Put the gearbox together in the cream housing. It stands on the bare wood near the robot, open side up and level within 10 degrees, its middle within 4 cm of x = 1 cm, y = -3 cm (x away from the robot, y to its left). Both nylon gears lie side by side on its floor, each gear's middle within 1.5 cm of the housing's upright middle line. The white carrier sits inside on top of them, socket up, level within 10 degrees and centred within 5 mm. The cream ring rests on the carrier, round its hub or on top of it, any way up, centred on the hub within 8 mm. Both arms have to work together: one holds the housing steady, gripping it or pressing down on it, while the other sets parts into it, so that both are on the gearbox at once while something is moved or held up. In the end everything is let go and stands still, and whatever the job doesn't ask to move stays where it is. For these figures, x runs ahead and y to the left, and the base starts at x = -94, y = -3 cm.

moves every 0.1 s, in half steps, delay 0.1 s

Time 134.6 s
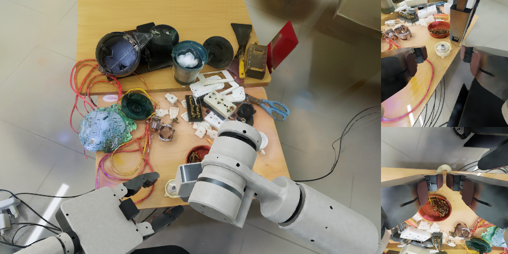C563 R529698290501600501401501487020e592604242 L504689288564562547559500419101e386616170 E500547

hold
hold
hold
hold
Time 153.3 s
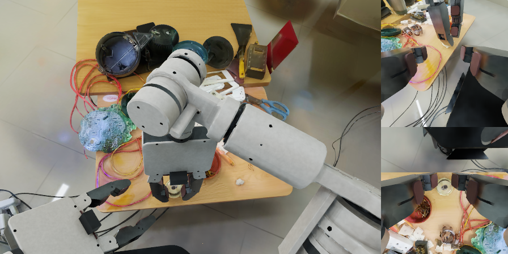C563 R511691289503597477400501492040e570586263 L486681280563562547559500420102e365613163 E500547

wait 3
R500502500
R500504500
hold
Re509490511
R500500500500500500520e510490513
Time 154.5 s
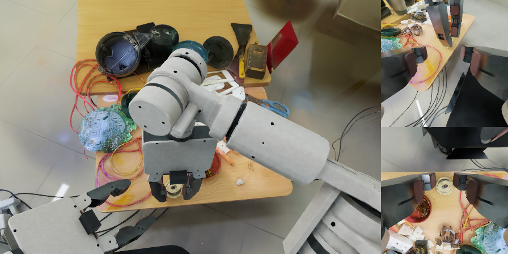C563 R511691289503597477400501492056e571584265 L486681280563562547559500420102e365613163 E500547

R500494498
R500482498
R500472496
R502464502502498500500
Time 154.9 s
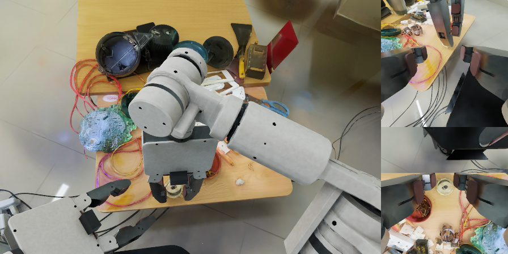C563 R511688289503597477400501492058e573584266 L486681280563562547559500420102e365613163 E500547

R501458508e516486516
R506464519512494503540e531496512
R515470528520490504540
R521480529524488503521
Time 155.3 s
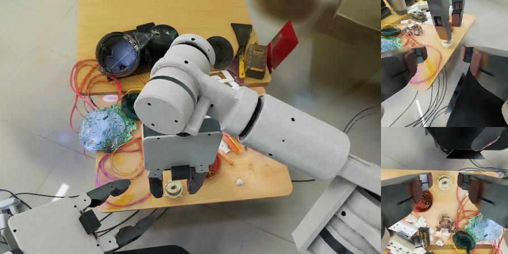C563 R512680292502599484401500488096e578584267 L486681280563562547560500420102e365613163 E500547

R520484533528486503507
R516490520520488502500
R511494509512492501500
R505498505506498501500
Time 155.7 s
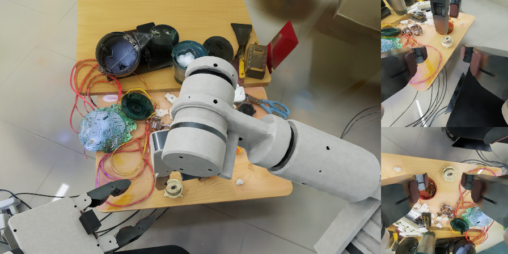C563 R515677298500600500402500480101e585586265 L486681280563562547559500420102e365613164 E500547

hold
hold
hold
hold
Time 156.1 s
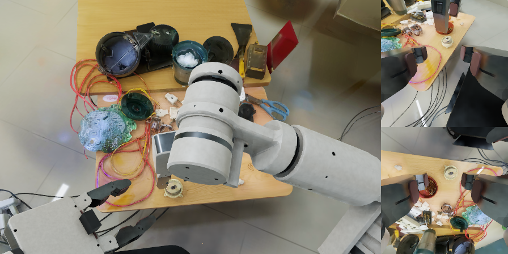C563 R515677298500600501402501480101e586587265 L486681280563562547559500420102e365613164 E500547

hold
hold
hold
hold
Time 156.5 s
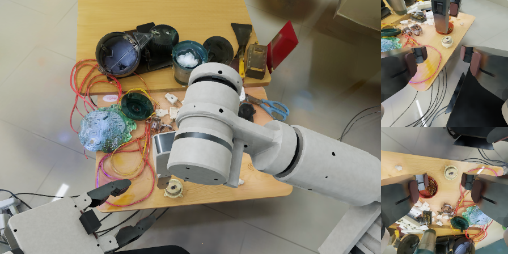C563 R516677298501600501402501480101e587587265 L486681280563562547559500420102e365613164 E500547

hold
hold
hold
hold
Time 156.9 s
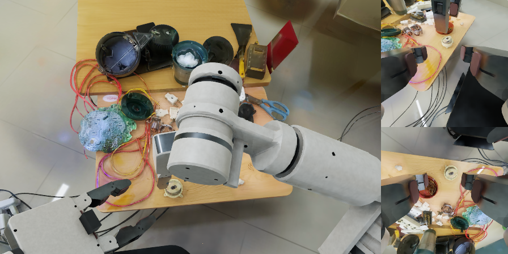C563 R516677298501600501402501480101e587587265 L486681280563562547559500420102e365613164 E500547

hold
hold
hold
